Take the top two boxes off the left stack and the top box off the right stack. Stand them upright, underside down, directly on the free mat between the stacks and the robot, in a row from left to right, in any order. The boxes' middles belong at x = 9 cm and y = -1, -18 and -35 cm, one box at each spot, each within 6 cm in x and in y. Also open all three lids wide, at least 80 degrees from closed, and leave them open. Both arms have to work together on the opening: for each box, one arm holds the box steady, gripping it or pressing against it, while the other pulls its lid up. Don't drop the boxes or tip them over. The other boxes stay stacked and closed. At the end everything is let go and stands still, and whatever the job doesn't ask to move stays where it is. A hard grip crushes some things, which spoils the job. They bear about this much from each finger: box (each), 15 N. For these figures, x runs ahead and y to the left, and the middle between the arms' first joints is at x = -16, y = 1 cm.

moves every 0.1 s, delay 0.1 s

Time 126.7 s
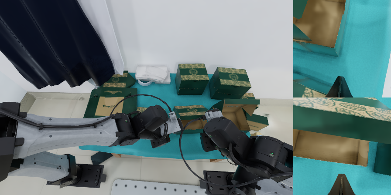C556 R556632298494581559598493519000 L520635298564575517522504403000

R490497495500493507500 L503483519506487494500
R489496494499493507500 L502483521506488494500
R487495495499493507500 L500482523505489494500
R487495495499494506500 L499481524505489494500
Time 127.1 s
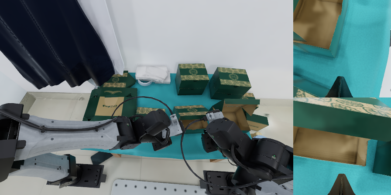C556 R557633298493580560598494520000 L522635296564575520524505403000

R487495495499494506500 L500481524505490494500
R487495495499494507500 L500481524505490494500
R489495496499495506500 L500481524505490494500
R491497497499496504500 L499483520505492495500
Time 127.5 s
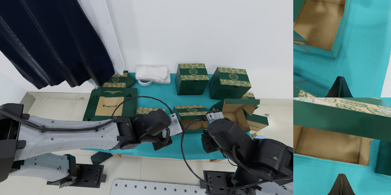C556 R556632297491580560598495521000 L522635297564574521526505403000

R494497498499497503500 L499485516504493496500
R496498499 L499487511503496497500
R498497500 L501489506502498497500
R499497501 L502492503
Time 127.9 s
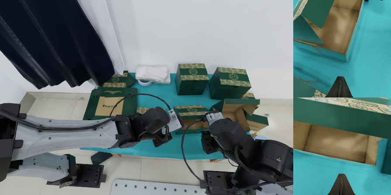C556 R554632296485580558597500525000 L521633301564572528533508406000

R500497502 L502495501
R500497502 L501497500
R499497501 L501498500
R500497501 L501498499
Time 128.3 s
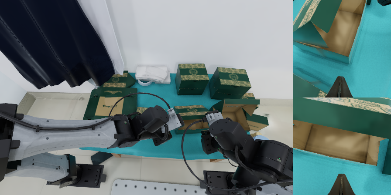C556 R554632296484580558597500526000 L521631302565571529533508406000

R500497501 L501499499
R500497501 L501499499
R500497501 L501499499
R500497501
R499498501
R500498501
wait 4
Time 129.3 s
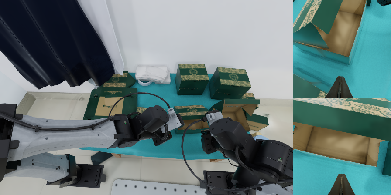C556 R553631296484579559597501526000 L521631302565570529533508406000

hold
R502500503 L515503503
R504500505 L530506506
R505501506 L541512508
R504501506 L535520507
R505502506 L528522506498500503500
